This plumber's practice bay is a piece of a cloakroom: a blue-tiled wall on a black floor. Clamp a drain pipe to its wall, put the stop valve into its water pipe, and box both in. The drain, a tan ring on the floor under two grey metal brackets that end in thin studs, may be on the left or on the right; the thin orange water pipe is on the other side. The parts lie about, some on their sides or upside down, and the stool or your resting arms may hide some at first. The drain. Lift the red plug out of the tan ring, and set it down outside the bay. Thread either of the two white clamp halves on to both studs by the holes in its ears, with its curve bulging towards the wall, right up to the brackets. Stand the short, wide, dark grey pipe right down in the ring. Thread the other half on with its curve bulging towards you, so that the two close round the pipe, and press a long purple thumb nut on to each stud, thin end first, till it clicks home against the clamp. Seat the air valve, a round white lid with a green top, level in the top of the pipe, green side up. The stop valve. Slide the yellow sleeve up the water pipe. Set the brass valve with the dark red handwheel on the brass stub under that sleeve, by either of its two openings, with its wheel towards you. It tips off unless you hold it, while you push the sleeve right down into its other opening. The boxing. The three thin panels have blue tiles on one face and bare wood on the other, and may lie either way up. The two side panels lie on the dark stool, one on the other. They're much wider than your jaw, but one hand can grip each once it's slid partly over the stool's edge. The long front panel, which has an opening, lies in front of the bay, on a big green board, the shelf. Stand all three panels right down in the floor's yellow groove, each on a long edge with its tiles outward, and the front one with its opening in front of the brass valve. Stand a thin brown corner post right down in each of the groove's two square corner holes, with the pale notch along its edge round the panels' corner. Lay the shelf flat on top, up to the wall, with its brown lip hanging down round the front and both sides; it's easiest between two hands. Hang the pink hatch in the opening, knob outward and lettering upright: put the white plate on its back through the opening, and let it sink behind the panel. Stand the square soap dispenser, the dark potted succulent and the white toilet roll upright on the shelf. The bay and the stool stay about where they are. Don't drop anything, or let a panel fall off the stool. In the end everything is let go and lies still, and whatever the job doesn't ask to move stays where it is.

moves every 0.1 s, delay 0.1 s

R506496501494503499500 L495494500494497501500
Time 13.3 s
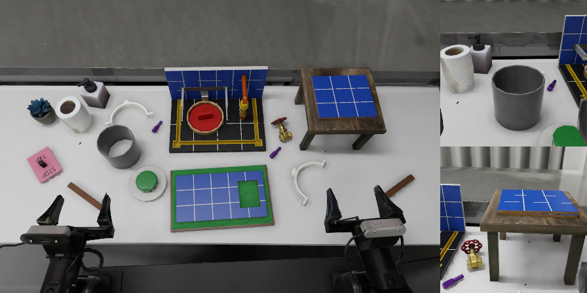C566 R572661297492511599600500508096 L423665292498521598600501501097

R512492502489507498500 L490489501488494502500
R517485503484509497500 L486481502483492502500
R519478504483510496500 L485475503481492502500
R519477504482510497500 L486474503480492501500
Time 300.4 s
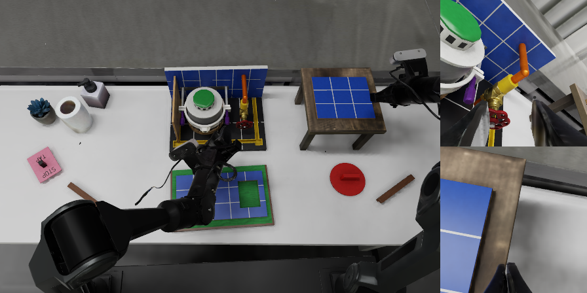C566 R605669364489583554598500520000 L501671336525526593567426503031

R495484497503499500500 L534494501502503485500
R497492497 L538494502502504484500
R498498498 L532494501502504486500
R499501498 L534493500502505485500
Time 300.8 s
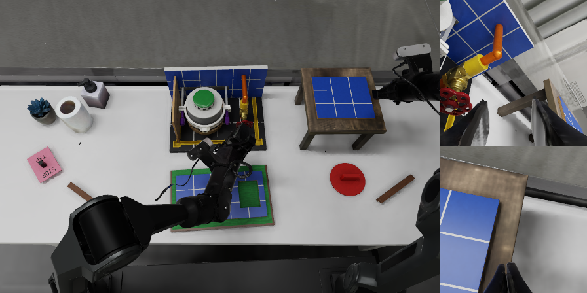C566 R604664364489581557598499521000 L512671339531521593552415502031

L538492500502505482500
L531491499502504486500
L533491497501505484500
L536491497501505482500
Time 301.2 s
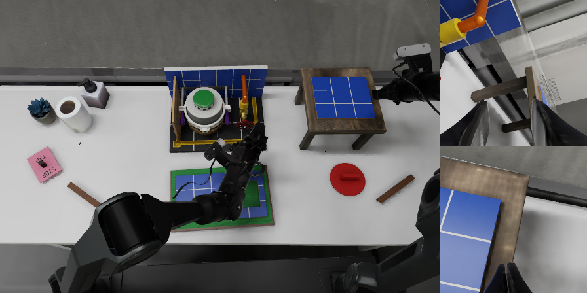C566 R604663364488581557598499521000 L522673340537516592537407501031

L529490497502504485500
L528490495502505485500
L526488495502505486500
L527486495501505485500
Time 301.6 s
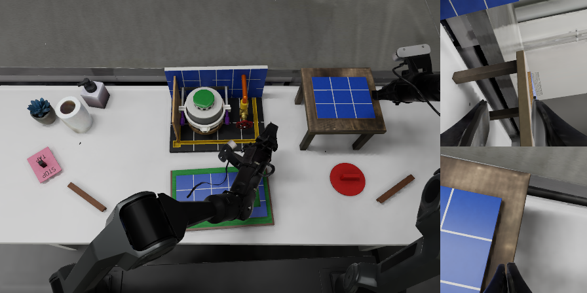C566 R604664364488582557598499521000 L530675340542512590525403501031

L520485495502504489500
L517484494502503490500
L516484494502503491500
L516483494502503490500
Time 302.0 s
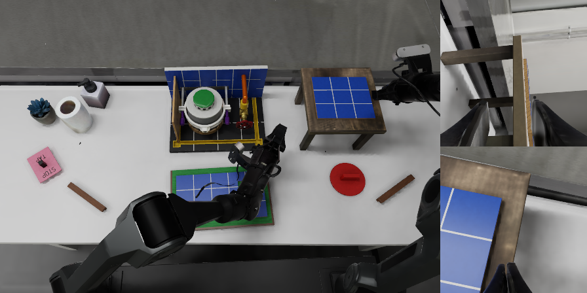C566 R604664364488582557598499521000 L537677340546508588512401503031

L514482494503503491500
L513482495503503492500
L512481495503503492500
L512481495503503492500
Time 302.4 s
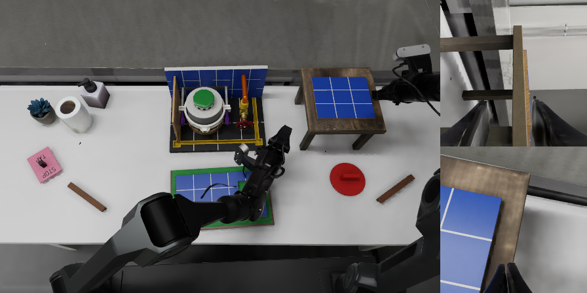C566 R604664364488582557598499521000 L541678340548506587506400504031

L511480495503502493500
L508480495503501494500
L506479495504501495500
L504479495504501496500
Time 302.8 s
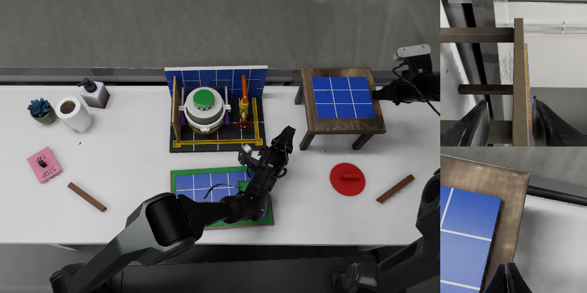C566 R604664364488582557598499521000 L543678340550504587502400504032

L503478496504501496500
L503478496503501497500
L503478496503501497500
L502480496503500497500
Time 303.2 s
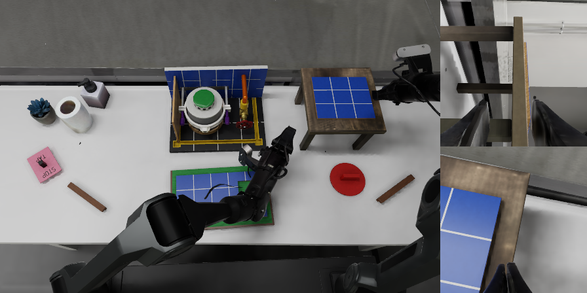C566 R604664363488582557598499521000 L543678339550503586501400504032

L501484497503500498500
L501490499
L500496500
hold
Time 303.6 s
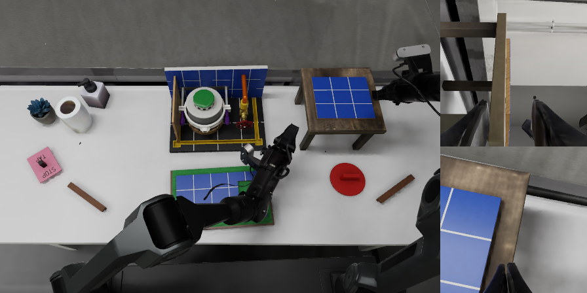C566 R604664363488582557598499521000 L544673339550500586498400501032

hold
hold
R499509501
R499518501
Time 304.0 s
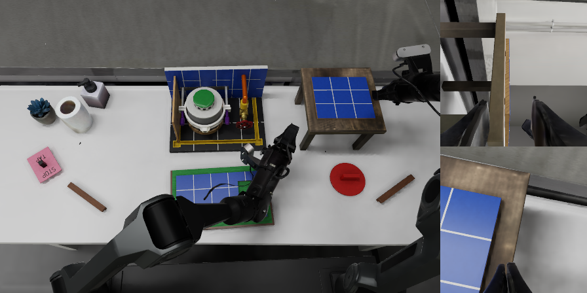C566 R604664363488582556598499521000 L544673339550500586499400501032

R500521502
R501520504
R501517504
R501516504
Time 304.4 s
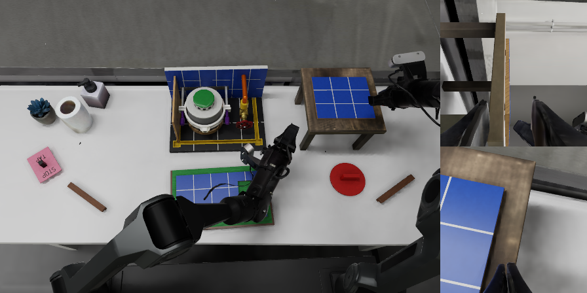C566 R604669363488582557598500522000 L544673339550500586499400501032

R500513504
R500509503
R500507503
R500507503
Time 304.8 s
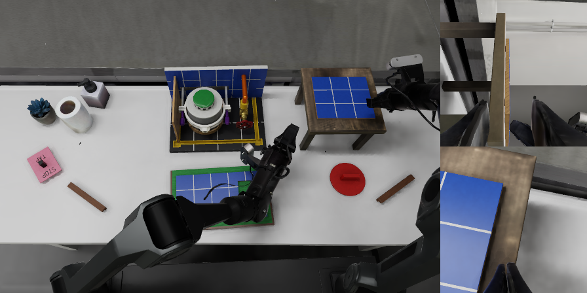C566 R604671363488581557598499521000 L544673339550500586499400501032

R500506503
R500506503
R495505502
R489504502
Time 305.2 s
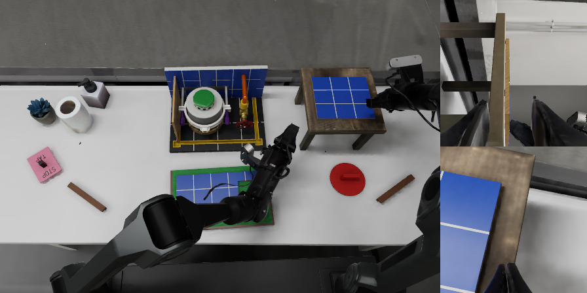C566 R604672363488581557598499521000 L544673339550500586499400501032

R485502501
R483500501
R483498501
R482497499
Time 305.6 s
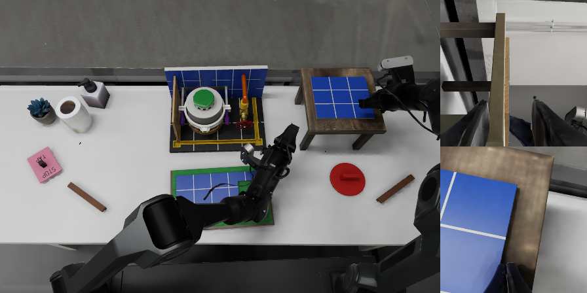C566 R600673364488581557598500522000 L544673339550500586499400501032

R481497499
R481497499
R487497499
R489497498
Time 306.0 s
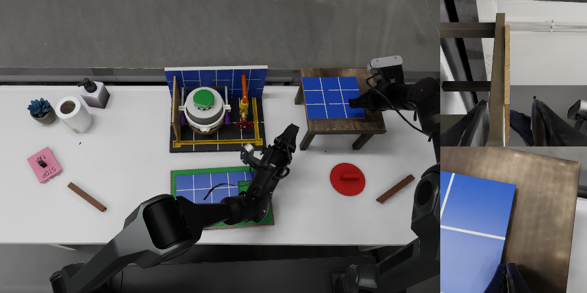C566 R594673364488582557598500522000 L544673339550500586499400501032

R490497498
R490497499
R492497499
R493497499
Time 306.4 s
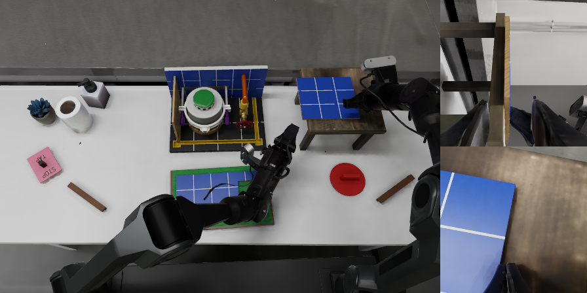C566 R590673364488582556598500521000 L544673339550500586499400501032

R493497499
R492497500
R493497500
R496497499
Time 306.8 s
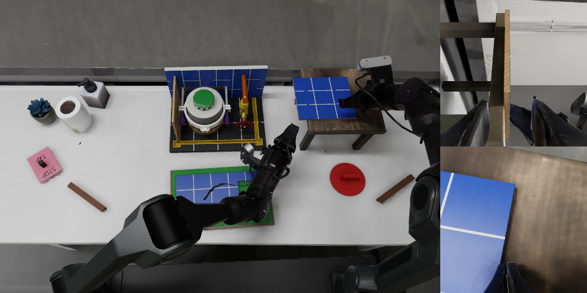C566 R588673364488582556598500521000 L544673339550500586499400501032

R498497499
R499497499
R500497499
R500497499
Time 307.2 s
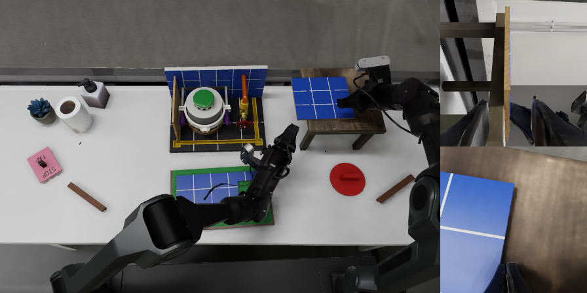C566 R587673364488582556598500521000 L544673339550500586499400501032

R500497499
R500497500
R501498500
R501498500
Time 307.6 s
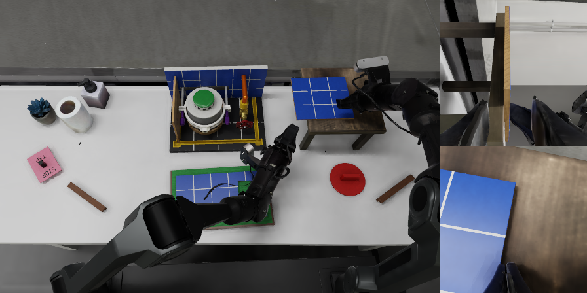C566 R587673363488582556598499521000 L544673339550500586499400501032

R501498501
R501498501
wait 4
L506500511499499500500
L510500520499498500500
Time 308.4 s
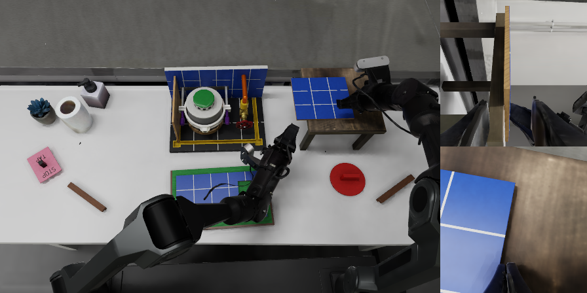C566 R587673363489582556598499521000 L544673339550499586498400500032

L511502524499497501500
L506508522499497502500
L504510519498498502500
L504510517
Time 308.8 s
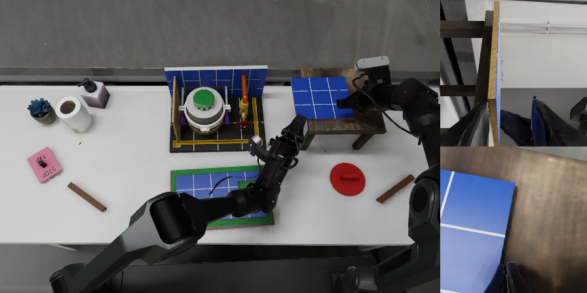C566 R587673363489582556598499521000 L549671344549498587497400499032

L504508515
L503507513
L502506511
L502506510
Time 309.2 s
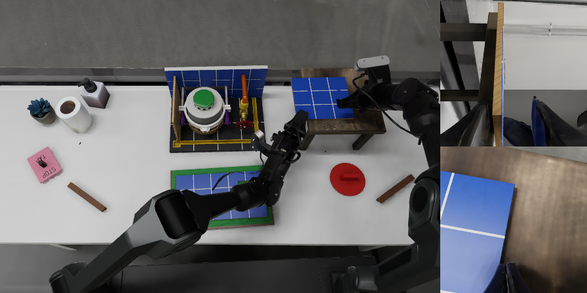C566 R587673363489582556598499521000 L551672348549499587497400500032

L502505511
L502505511
L500505510
L499505507
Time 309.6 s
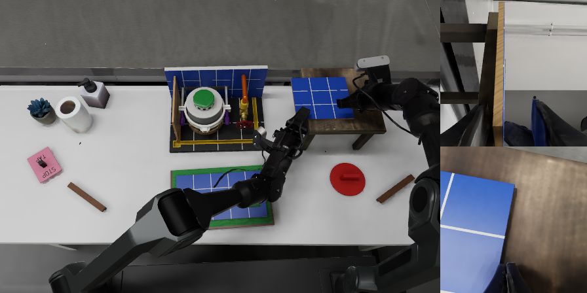C566 R587673363489582556598499521000 L552672350549499587497400500032

L498505505
L498504504499499501469
L498504504499499501469
L499504503499499501483
